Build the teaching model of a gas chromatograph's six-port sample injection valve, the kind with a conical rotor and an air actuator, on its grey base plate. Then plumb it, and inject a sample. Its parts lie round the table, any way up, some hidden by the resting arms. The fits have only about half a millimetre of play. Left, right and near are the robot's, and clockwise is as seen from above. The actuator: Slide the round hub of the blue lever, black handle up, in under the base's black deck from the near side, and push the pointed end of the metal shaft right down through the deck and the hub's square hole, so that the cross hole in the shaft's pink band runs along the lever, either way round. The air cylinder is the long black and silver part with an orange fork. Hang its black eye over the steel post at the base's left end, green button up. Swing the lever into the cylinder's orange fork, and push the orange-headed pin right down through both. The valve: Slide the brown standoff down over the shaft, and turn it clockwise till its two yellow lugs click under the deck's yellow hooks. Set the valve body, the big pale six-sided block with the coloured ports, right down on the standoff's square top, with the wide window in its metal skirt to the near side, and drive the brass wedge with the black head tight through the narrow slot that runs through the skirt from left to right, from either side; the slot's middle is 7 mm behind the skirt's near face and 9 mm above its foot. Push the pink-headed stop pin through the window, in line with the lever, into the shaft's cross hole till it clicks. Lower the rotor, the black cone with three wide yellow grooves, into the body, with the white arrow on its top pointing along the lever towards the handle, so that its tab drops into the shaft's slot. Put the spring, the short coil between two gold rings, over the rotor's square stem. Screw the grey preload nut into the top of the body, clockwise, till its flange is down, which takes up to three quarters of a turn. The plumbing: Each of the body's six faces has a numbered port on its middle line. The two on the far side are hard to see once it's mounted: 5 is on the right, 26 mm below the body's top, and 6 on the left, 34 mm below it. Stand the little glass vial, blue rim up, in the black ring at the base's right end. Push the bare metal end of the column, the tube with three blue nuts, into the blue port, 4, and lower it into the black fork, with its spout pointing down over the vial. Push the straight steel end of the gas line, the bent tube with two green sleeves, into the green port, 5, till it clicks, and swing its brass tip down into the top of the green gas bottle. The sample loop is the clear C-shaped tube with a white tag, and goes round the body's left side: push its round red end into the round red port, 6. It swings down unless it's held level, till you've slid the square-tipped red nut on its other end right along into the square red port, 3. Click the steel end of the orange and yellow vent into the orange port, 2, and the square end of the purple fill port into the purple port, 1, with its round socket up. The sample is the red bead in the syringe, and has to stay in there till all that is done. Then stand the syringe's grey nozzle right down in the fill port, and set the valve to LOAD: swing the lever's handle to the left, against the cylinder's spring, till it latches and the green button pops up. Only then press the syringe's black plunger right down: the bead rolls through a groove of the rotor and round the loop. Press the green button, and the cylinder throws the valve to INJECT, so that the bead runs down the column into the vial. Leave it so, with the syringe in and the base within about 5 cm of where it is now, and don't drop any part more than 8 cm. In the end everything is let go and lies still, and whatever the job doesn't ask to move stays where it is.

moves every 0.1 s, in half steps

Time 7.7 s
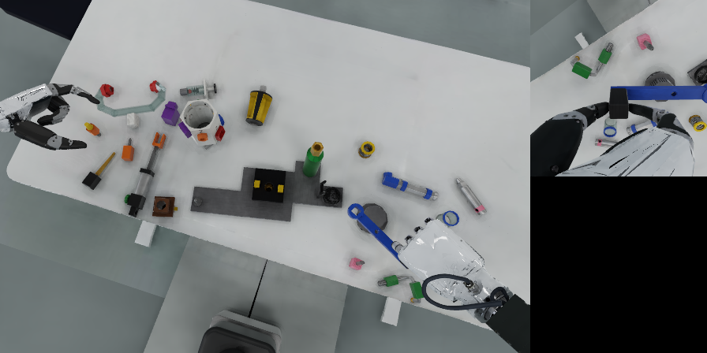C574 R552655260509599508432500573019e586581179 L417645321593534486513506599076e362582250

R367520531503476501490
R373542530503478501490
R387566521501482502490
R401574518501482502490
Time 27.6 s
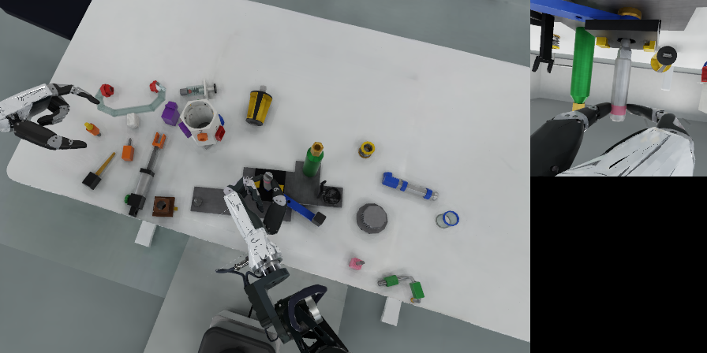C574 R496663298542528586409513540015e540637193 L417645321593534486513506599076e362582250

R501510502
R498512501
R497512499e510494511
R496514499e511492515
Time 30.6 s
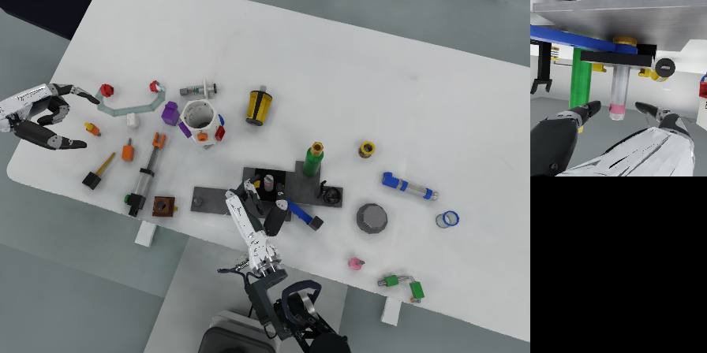C574 R495670297542527587409511541039e543634198 L417645321593534486513506599076e362582250

R499500496500498500505
R493494485
R488488477
R486490477
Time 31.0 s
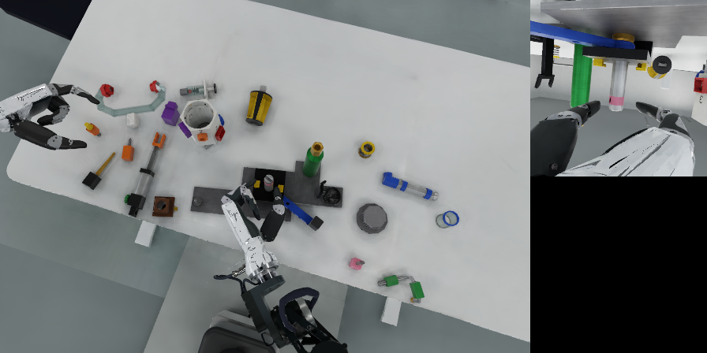C574 R494668295542527587409511540039e544635197 L417645321593534486513506599076e362582250

R491492480
R492494484e510494505
R493494485e509494508
R495488491
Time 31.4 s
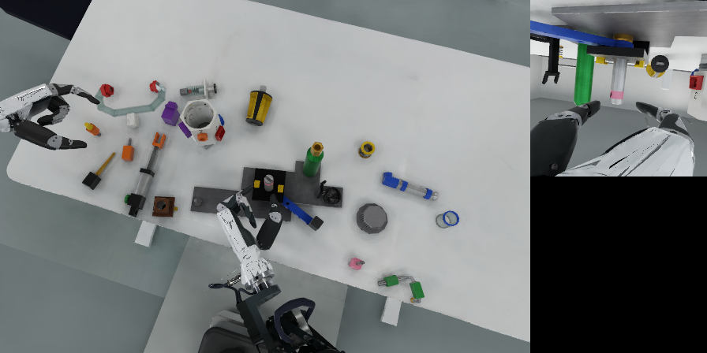C574 R492667291542527587409511540039e545634197 L417645321593534486513506599076e362582250

R493492492
R494494489
R494496489
R498498494
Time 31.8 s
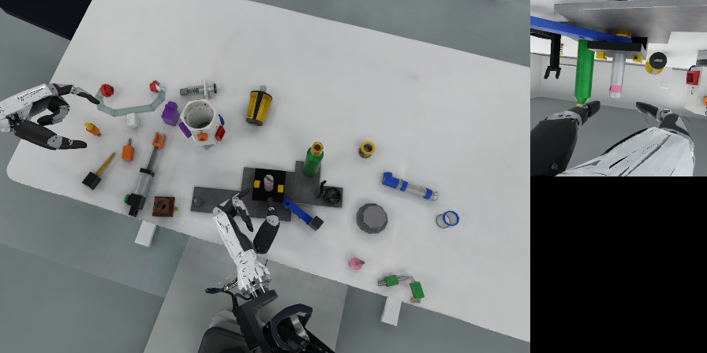C574 R491665290542527587409511540039e546634196 L417645321593534486513506599076e362582250

hold
hold
hold
L501508485507508508500
L503514472512518517500
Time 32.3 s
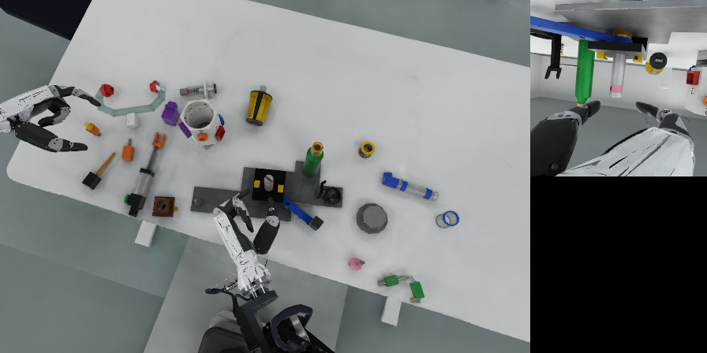C574 R491665289542527587409511540039e546634196 L418646319591539483517503598075e361581249

L503524453518530530500
L504528444525538536500
L510534448532548538471
L515540455536554539471
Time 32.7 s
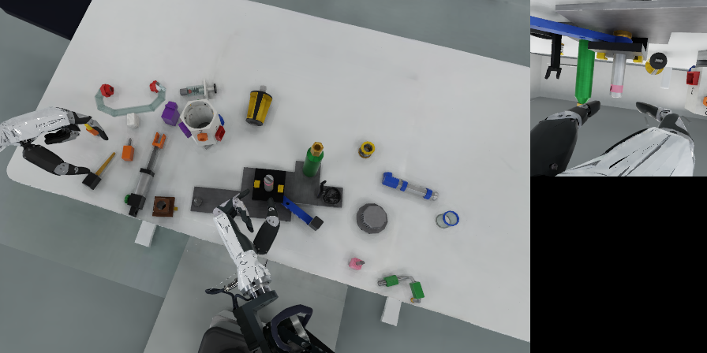C574 R491665289542527587409512540039e546634196 L418654308568567468548493588052e361579249

L523542467537558534486
L527544474538562532500
L532548487537564528500
L534550495534566527500
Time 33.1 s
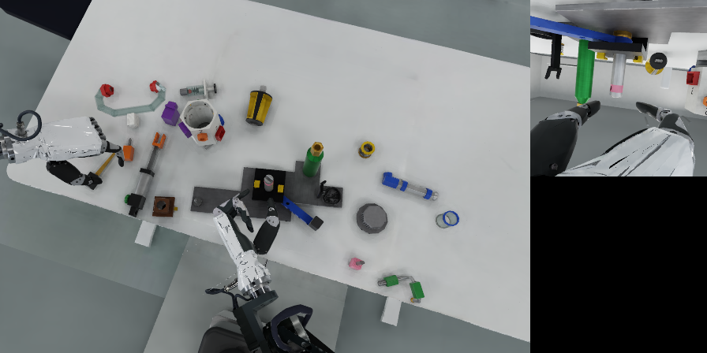C574 R491665289542527587409512540039e546634196 L421663303536587466580490559043e363582252

L538548506533564523500
L540546514530562520500
L537542515523552518500
L537536515520544515500
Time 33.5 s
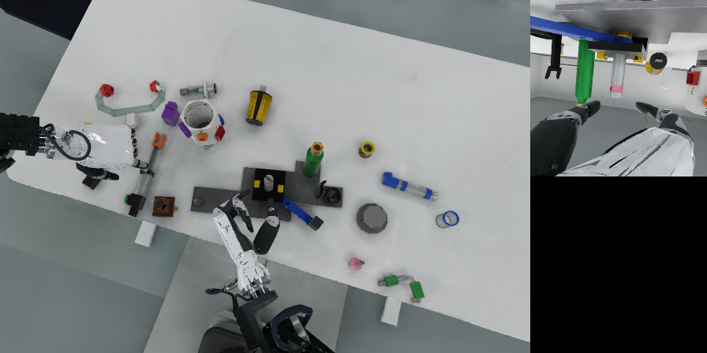C574 R491665289542527587409512540039e546634196 L426673305506597476598498518043e370590260

L530526513516534510500
L524518509510526505500e534496533
L513506508505514503500e522492522
L513492515506504498500
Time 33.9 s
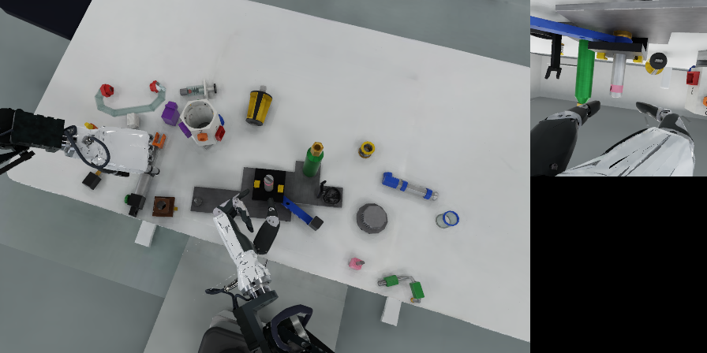C574 R491665289542527587409512540039e546634196 L430678306497599483600503499043e376591266

L506498504
hold
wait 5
L499516496
L498534494
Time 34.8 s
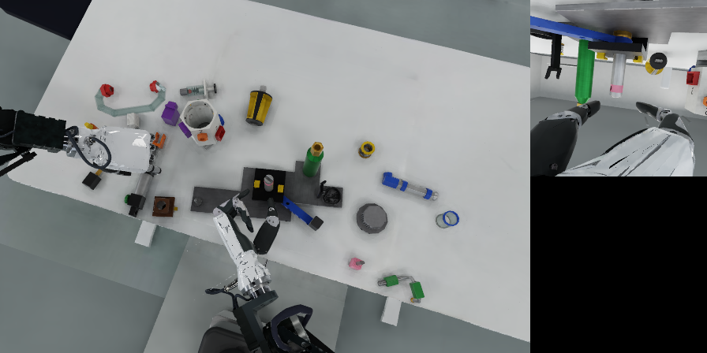C574 R491665289542527587409512540039e546634196 L431679307497599485600502499043e376592266

L499538490
L499536490e517504513
L500520494e513496513
L507496508
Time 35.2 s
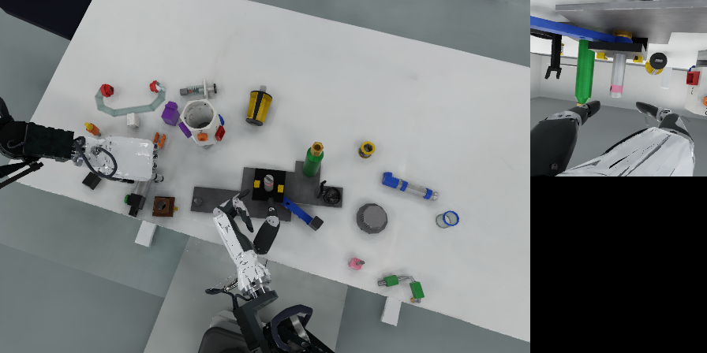C574 R491665289542527587409512540039e546634196 L430685305497599483600503499043e378594268

L504498505500500500485
L500504500500500500485
L502504499500500500471
L499502498500500500477
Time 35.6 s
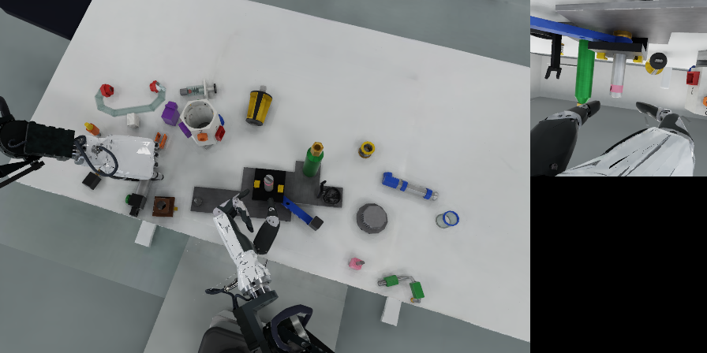C574 R491665289542527587409512540039e546634196 L431685305497599484600503499022e378594268

L499502498500500500483
L499502498498500501483
L499502498498500501483
L499482498
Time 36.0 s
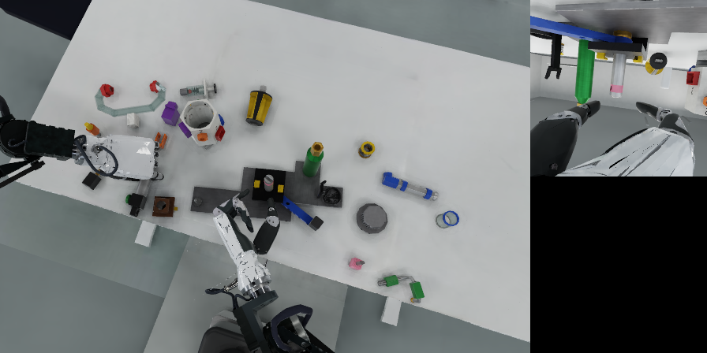C574 R491665289542527587409512540039e546634196 L431685305497599484600502499022e379594268

L499462498
L499452503e490456501
L498454507e492456501
L503466514
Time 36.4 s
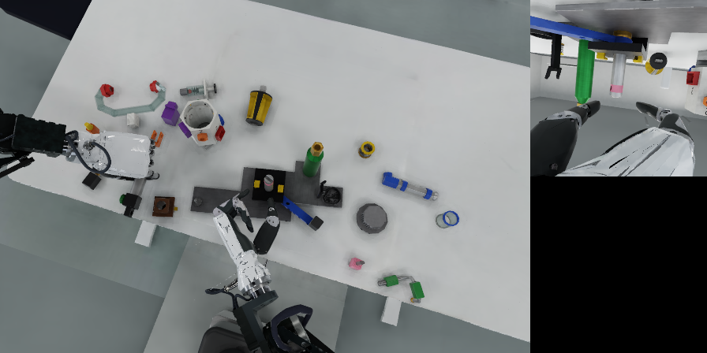C574 R491665289542527587409512540040e546634196 L430679304497598482600503499022e377587268

L501484508
hold
hold
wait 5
R502492499511496484500 L506480500505504496490
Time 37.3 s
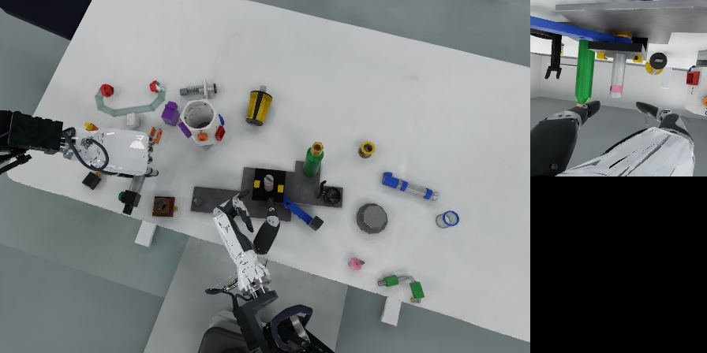C574 R491665289542527587409512540040e546634196 L430677305497599483600503499022e376586268

R506484498523490469500 L515460499510508492490
R510478499533482453500 L526432502515512489490
R514472497541480444500 L532414502518514485490
R516468499544478441500 L548400499523516482490
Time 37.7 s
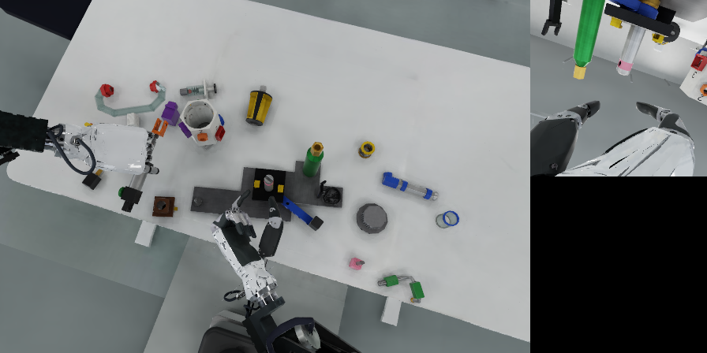C574 R492660288534493594412531535040e550631199 L436665304503600492599496490022e373581265

R516468499543478439500 L559398495527518479490
R519468500545478439500 L576402487527520479490
R520468502545478439500 L585412484525520481490e501470497
R520468502545478439500 L596422479525520479490e511478509
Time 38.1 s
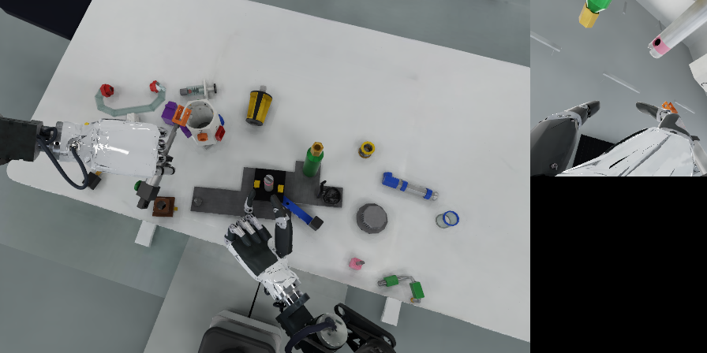C574 R494654287505453588425557535040e557625204 L450647301517598507596485475022e371574262

R520466502545478439500 L608420481527520479490
R520466502545480439500e531460517 L611434474523520480490
R518464503547480438500e530458515 L615446470522520482490
R520466502545480439500 L609460468518516485490
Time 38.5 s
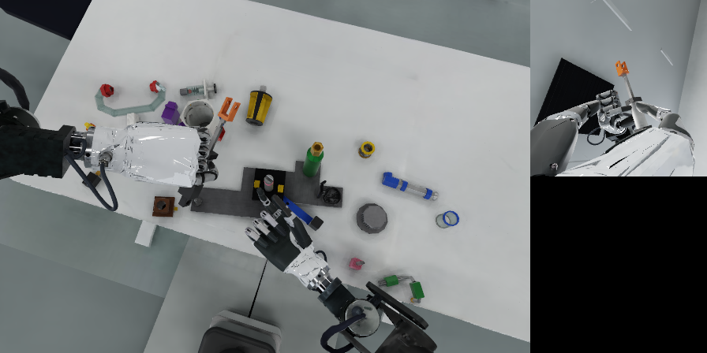C574 R496646286460432562451573548040e563615209 L474632296533592523588478459022e376574267

R520466502545478439500 L605468467514516485490
R520464504545478439500 L589476470511514488490
R518464504546480441500 L577480477509512491490
R518466504541482446500 L559484480508508493490
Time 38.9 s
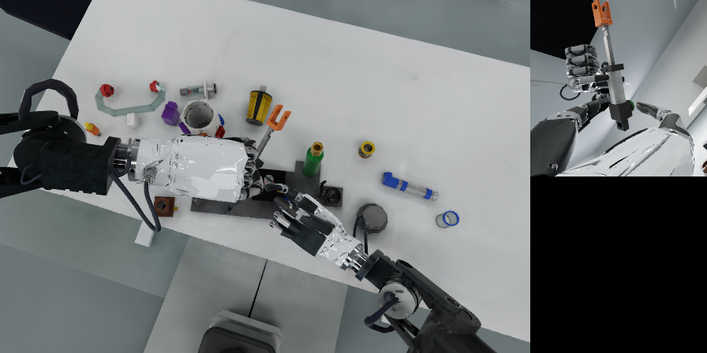C574 R499640285424442531473570566040e569603212 L490628292542587527583475450022e384576273

R516468503535484453500 L546486487506506494490
R511474503526488464500 L527490491504504494490e520488510
R509480503521490474500 L511494496e512482504
R505490503512494485500 L506492500
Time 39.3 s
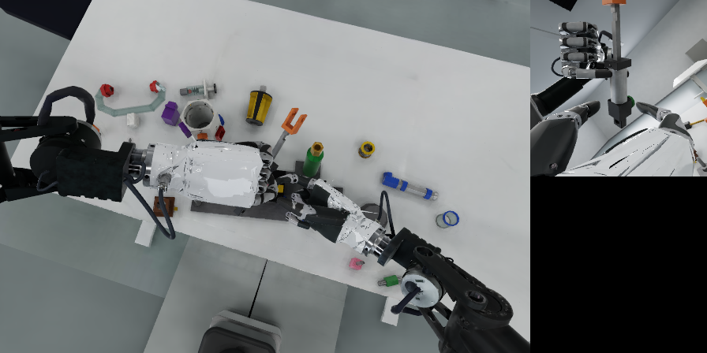C574 R500635285410458515483563576040e571595214 L494627290544585528582474448022e388575275

R504496505 L504494499
hold
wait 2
R486496503
R473492503
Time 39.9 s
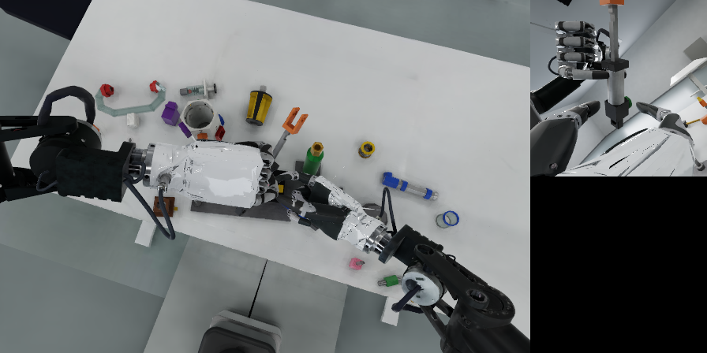C574 R500635286410460515484563576040e571594214 L495626290545585528581474448022e388575275

R475490500
R479490501500500500500
R480488503
R482488502
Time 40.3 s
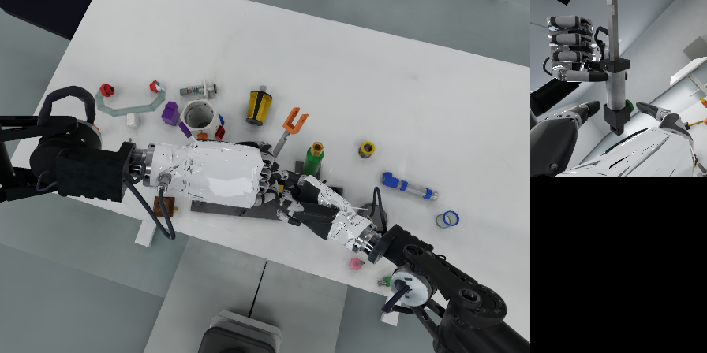C574 R496634286409460515485563576040e571593215 L495626290545585528581474448022e388575275

R484490503
R484490503
R482490502
R487494500
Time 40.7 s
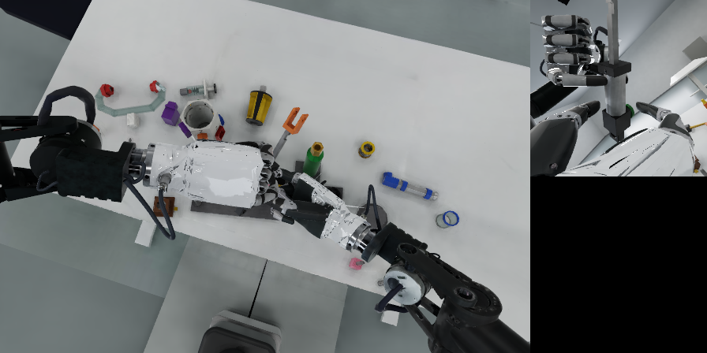C574 R493632286409460515485563576040e570593216 L495626290545585528581474448022e388575275

R492496501
R496496501
R494494502500500500482
R492494503500500500482
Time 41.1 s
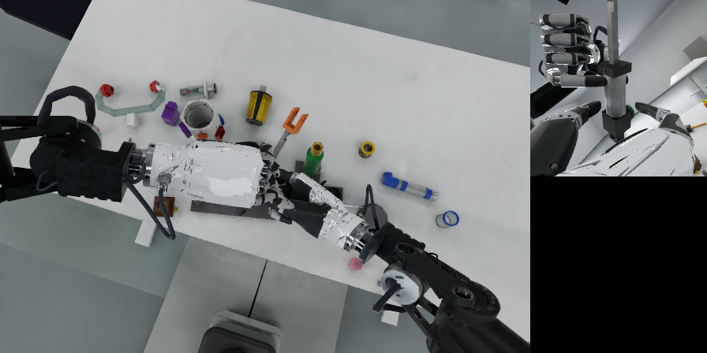C574 R492632286409460515485563576033e570593216 L495626290545585528581474448022e388575275

R494494502501500502468
R496496499501500502476
R498500501500500500484
R498500501500500500484
R498500501500500500484
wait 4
L502500499498502501514
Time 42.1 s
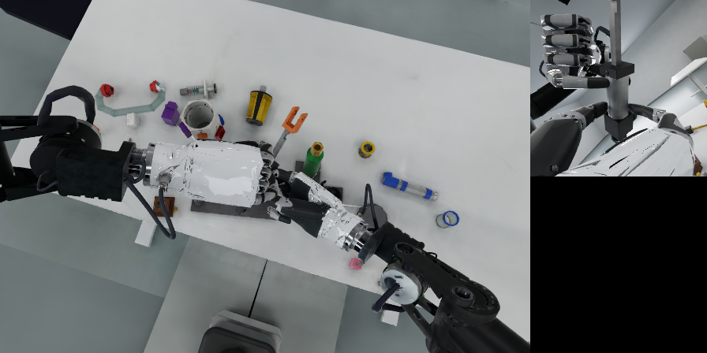C574 R492632286409460515485563576021e570593216 L495626290545585528582474448022e388575275

L502500499498502501512
L502500499500500500507
hold
hold
